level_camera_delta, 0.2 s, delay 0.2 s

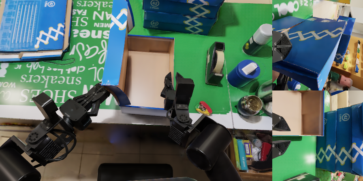R 146 690 305, 7 48 88, 100 0 -8, 21. L -91 575 224, 62 22 76, 78 -29 -55, 0. Camera 797, 0 94 34, 100 0 0

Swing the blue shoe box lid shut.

R501472496501498500501 L520498500493496497500
